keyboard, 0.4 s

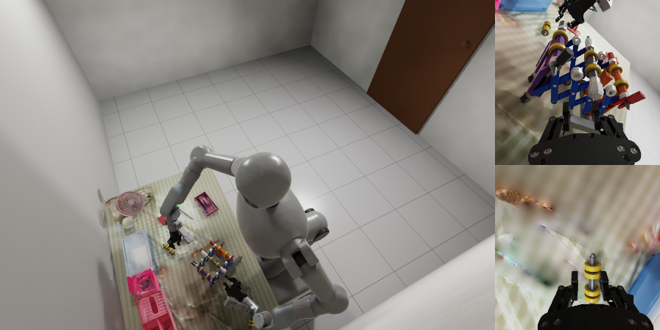R -417 1530 601, -3 94 -35, -58 -30 -76, 28. L -103 1476 384, -68 22 70, 49 -58 66, 28. Camera 1615, 0 79 61, 100 0 0

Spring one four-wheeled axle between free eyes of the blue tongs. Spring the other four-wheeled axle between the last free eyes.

R> a42 f23 w11 i6 e3 j8 x1 L> d7 f2 s9 k6 q3 j7 x1
